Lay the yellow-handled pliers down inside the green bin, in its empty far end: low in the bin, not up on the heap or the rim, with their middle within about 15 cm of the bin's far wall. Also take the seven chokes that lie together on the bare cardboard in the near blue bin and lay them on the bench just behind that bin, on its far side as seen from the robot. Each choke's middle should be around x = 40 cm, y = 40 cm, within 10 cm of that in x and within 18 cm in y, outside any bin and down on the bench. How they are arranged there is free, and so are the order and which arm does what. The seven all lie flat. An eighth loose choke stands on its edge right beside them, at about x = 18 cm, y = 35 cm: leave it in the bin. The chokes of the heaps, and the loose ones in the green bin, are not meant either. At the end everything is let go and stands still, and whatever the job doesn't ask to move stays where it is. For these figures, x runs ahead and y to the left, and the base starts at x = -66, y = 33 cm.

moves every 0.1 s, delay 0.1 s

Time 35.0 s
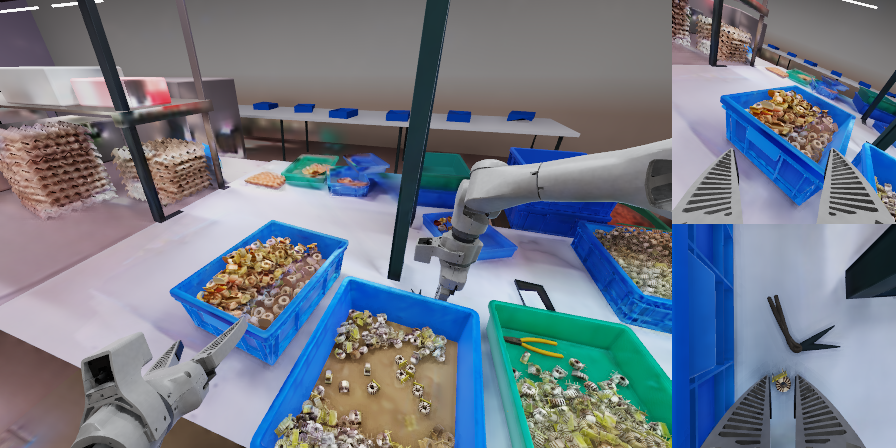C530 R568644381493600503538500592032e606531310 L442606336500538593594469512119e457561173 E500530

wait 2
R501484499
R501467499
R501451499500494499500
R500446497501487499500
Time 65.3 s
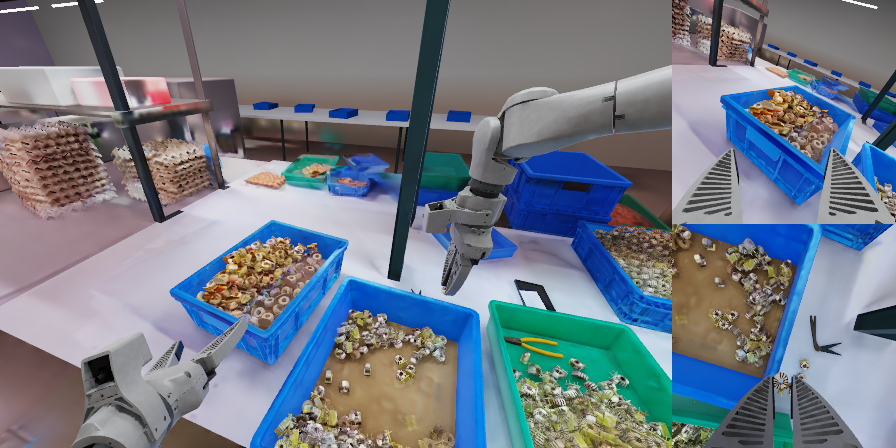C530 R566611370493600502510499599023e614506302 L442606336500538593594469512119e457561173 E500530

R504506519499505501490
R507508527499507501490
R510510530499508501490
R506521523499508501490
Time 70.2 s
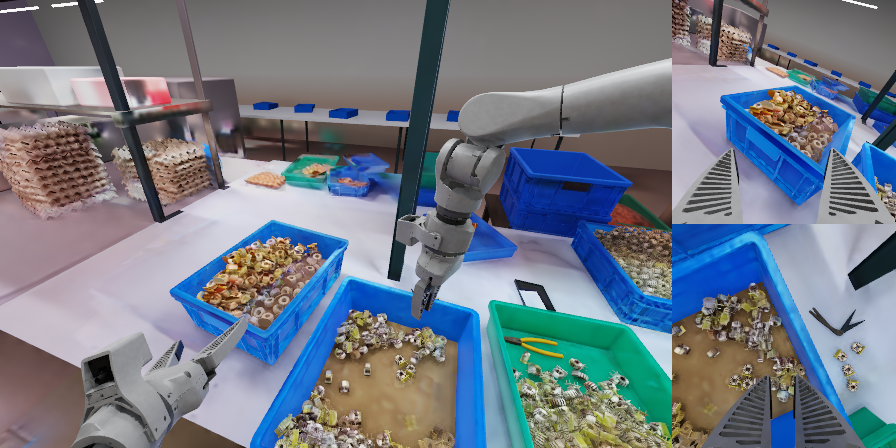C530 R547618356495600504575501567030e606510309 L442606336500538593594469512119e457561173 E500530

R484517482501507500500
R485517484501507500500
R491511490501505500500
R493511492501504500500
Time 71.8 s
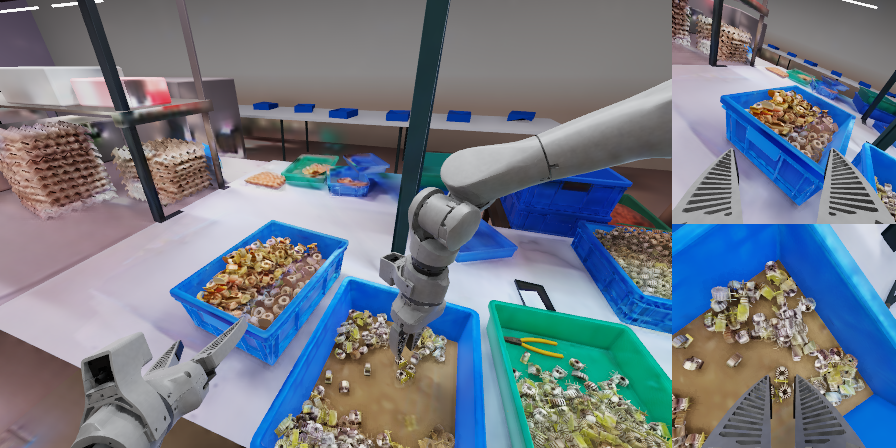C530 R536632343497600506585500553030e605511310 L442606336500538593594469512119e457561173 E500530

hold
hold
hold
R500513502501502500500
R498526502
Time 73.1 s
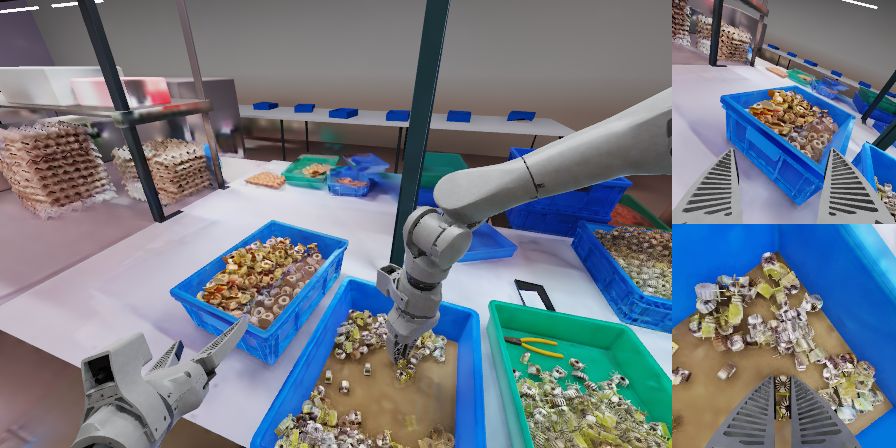C530 R535640343496600506586500551019e604514312 L442606336500538593594469512119e457561173 E500530

R517454505501492500490
R527456512502485500490
R536460515501482500490
R540463516501481500490
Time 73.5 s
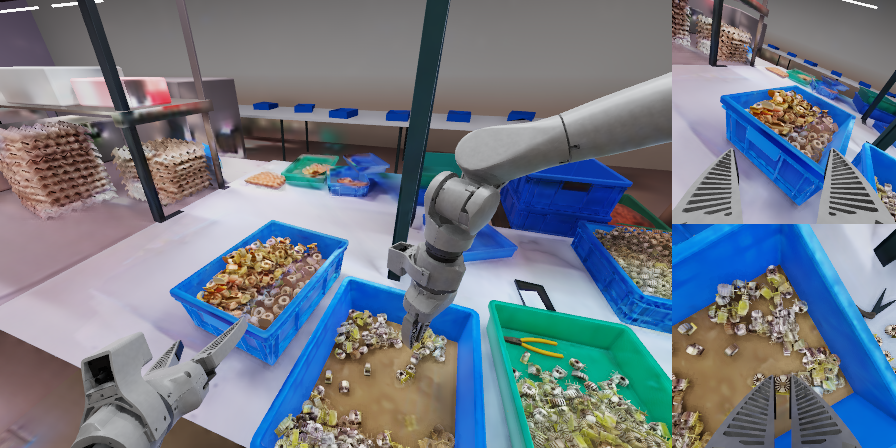C530 R542624345495600506577500564019e609508307 L442606336500538593594469512119e457561173 E500530

R542466514500481499490
R542469511499482499490
R527484504499490499490
R512496497e506499494
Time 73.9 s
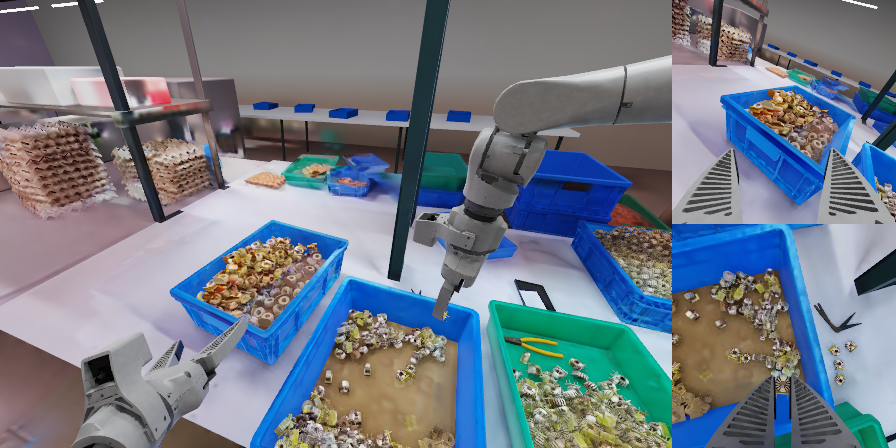C530 R556611351494600506558499581019e615508301 L442606336500538593594469512119e457561173 E500530

R503499498e502496497
R501498502
R500498502
hold
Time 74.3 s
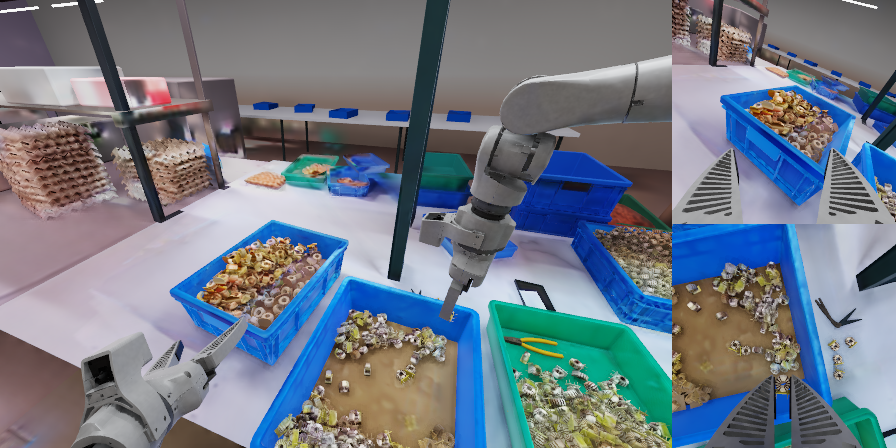C530 R558611350494600504557500582019e616508300 L442606336500538593594469512119e457561173 E500530

R501499502
hold
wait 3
R508500513500499500490
R516501525500497500490
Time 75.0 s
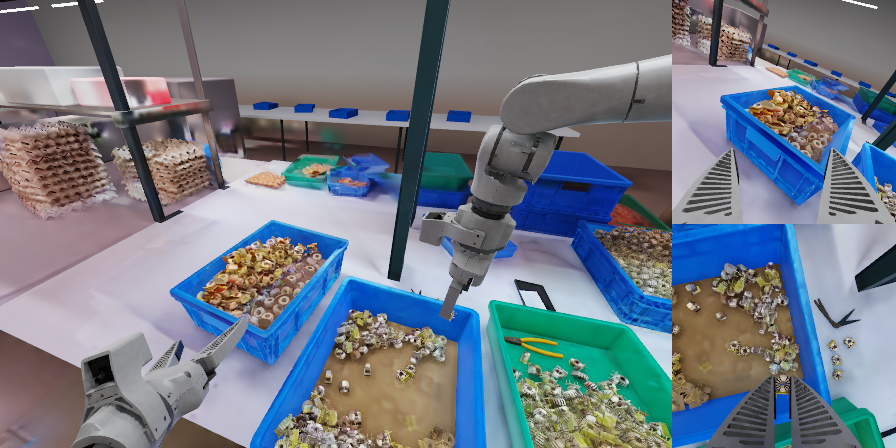C530 R559611352494600505557499582019e616508300 L442606336500538593594469512119e457561173 E500530

R518502528499497501490
R509503516e496489501
R510502517500498500490e494486502
R512495530501496500490
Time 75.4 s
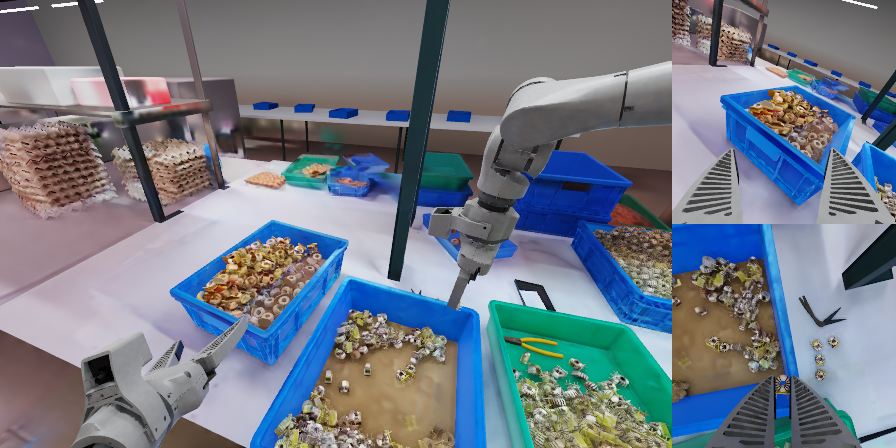C530 R566613360494600504554500584019e615507301 L442606336500538593594469512119e457561173 E500530

R517498534501496500490
R511500522
R511503522500498500490
R515507526500497500490
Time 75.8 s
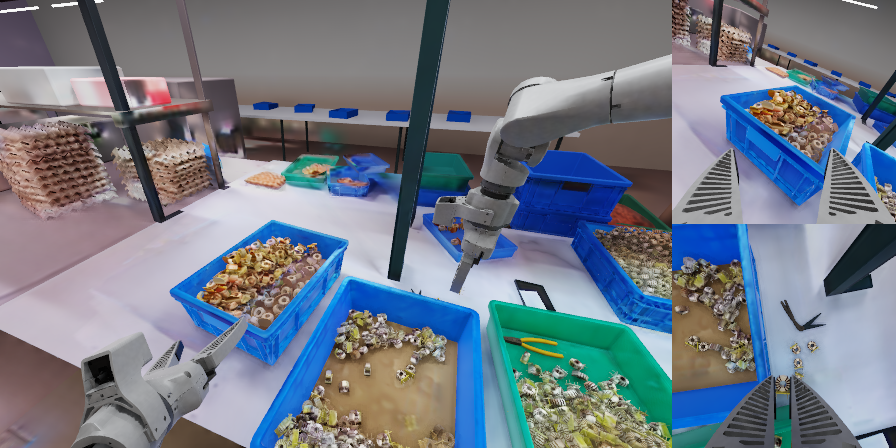C530 R572612371494600504550499587019e613505303 L442606336500538593594469512119e457561173 E500530

R517509530500496500490
R511507519
R505518513499497500490
R504530513499496500490
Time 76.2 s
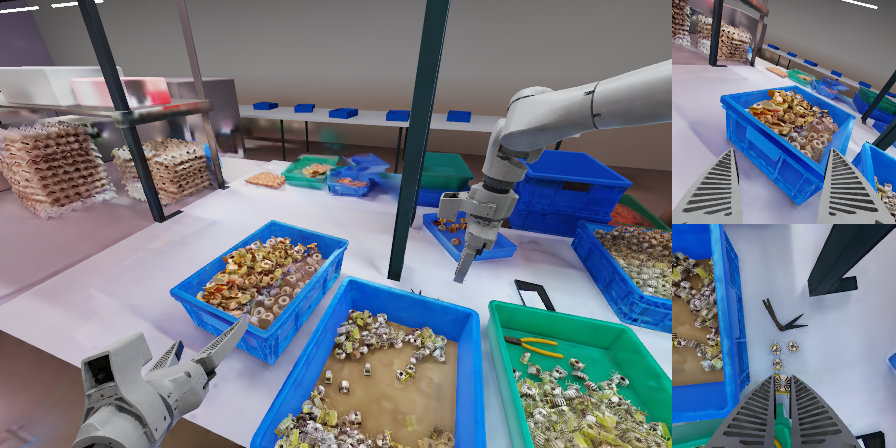C530 R578614381493600505546499589019e610507306 L442606336500538593594469512119e457561173 E500530

R505534512499496500490
R503536509499496500490
R501537508499497500490
R500535506499497500490
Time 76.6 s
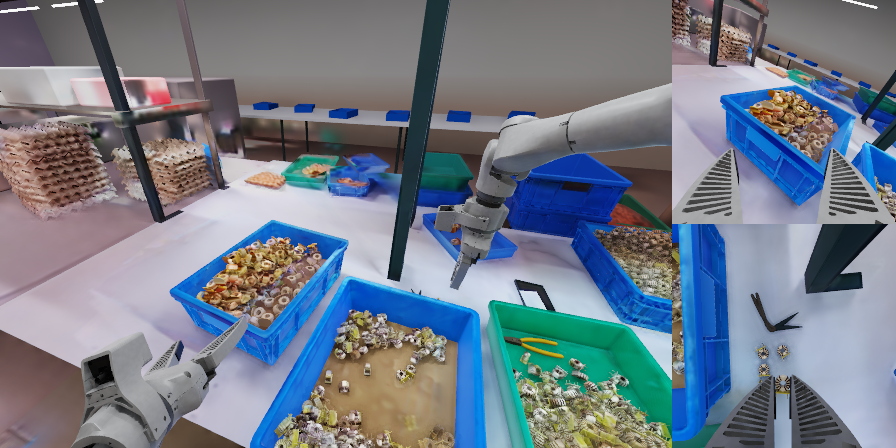C530 R580626387493600504542499591019e607514310 L442606336500538593594469512119e457561173 E500530

R499524504
R497519502
R497518502
R497517501e498516501
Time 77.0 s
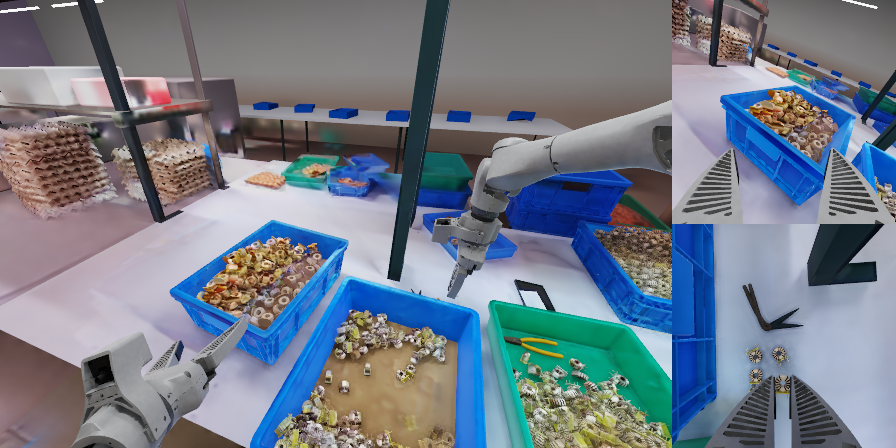C530 R580635388493600503540500592019e605520312 L442606336500538593594469512119e457561173 E500530

R497514501e499515501
R500514497
R500511497
R499508499
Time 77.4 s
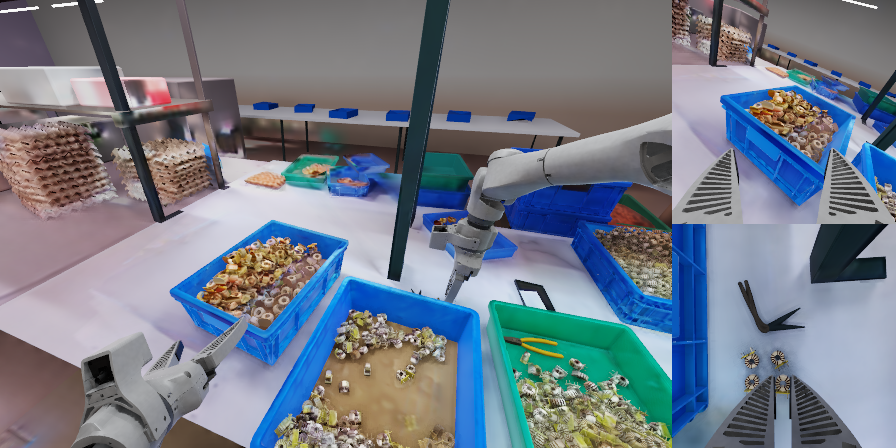C530 R580640389493600503539500592019e604525312 L442606336500538593594469512119e457561173 E500530

R498507501
R497507502
R497507501
R497506501
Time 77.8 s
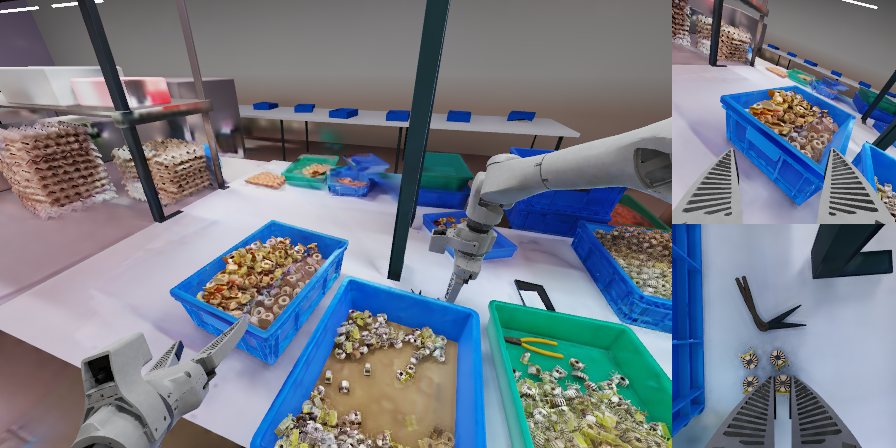C530 R580642389493600503540500592019e604526312 L442606336500538593594469512119e457561173 E500530

R497504501500499500518
R497502501500499500518
R497502500500499500514
R498502500
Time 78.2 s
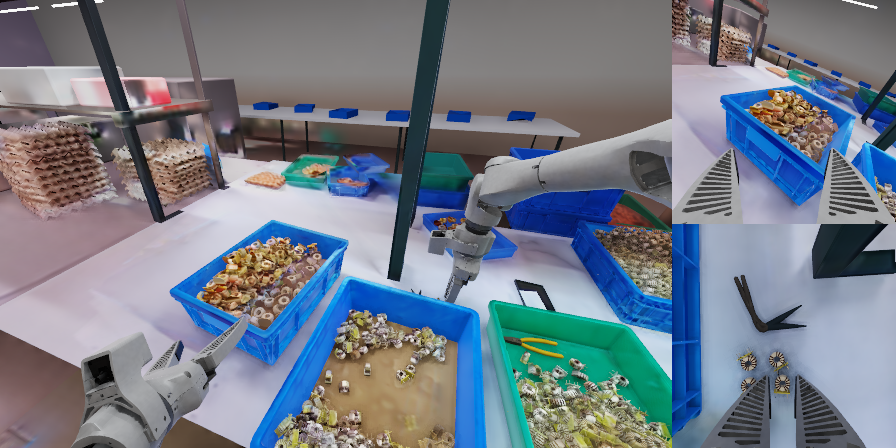C530 R580643389493600503539500592034e603527313 L442606336500538593594469512119e457561173 E500530

R498502500
hold
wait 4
R500484498
R501468497
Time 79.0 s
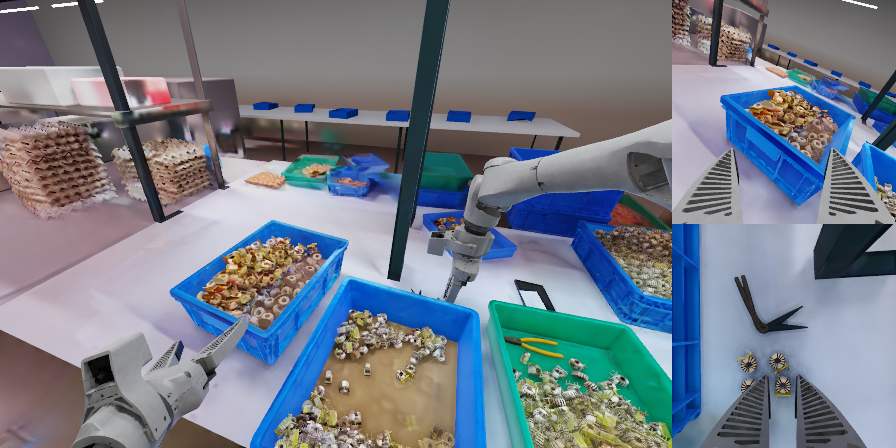C530 R579643389493600503538500592035e603526312 L442606336500538593594469512119e457561173 E500530

R499455493501495500500
R494451487501489500500
R488450484501485500500
R485451483501484500500
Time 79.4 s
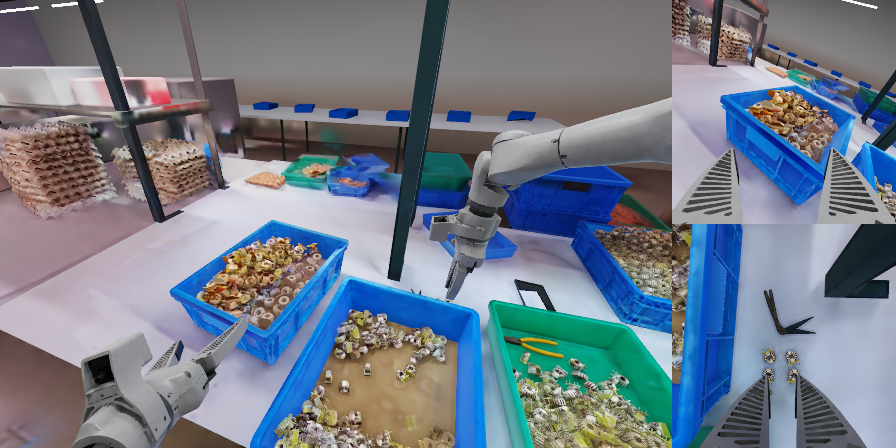C530 R576628384493600502528501596035e608516309 L442606336500538593594469512119e457561173 E500530

R481459476501484500500e514478484
R478467471501483500500e514482483
R478482469500486501500
R479491471501488501500
